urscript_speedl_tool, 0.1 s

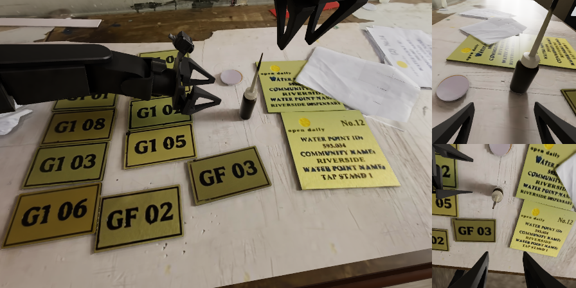R 113 152 259, -2 100 9, 96 -1 28, 41. L -4 323 334, 93 34 14, 18 -7 -98, 72. Base. Camera 386, 1 86 50, 100 -1 0

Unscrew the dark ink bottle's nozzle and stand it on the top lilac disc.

speedl(in_tool([0.000, 0.000, 0.000, 0.00, 0.00, 0.00]), a=5) # right
rq_move(154) # right
speedl(in_tool([-0.004, 0.087, -0.004, -0.38, 0.60, 0.47]), a=5) # left
rq_move(68) # left
set_base([0.000, 0.000, 0.00])
